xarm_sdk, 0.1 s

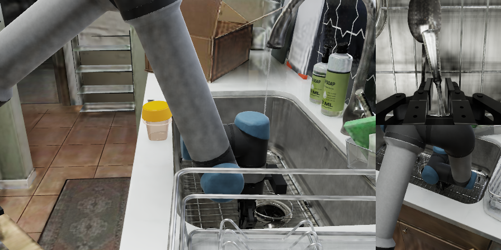R 528 -282 48, 0 0 -100, -71 -70 0, 16. Camera -108 -659 648, 68 61 -40, 66 -75 0
arm.set_servo_cartesian([527.9, -281.6, 47.6, -179.8, 0.2, -45.2])
arm.set_gripper_position(158)

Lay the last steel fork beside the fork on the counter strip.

arm.set_servo_cartesian([527.4, -280.7, 47.5, -179.8, 0.1, -44.8])
arm.set_gripper_position(0)
